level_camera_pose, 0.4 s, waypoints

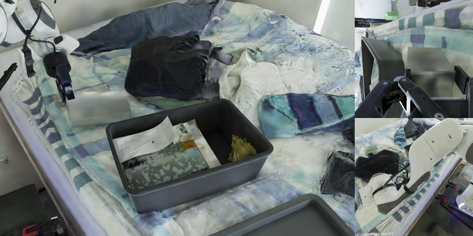R -319 561 758, 40 49 -78, -30 87 39, 61. Camera 672, 0 63 77, 100 0 0
R420640440540549422470587539061

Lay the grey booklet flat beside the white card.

R420641439541550424468586538075
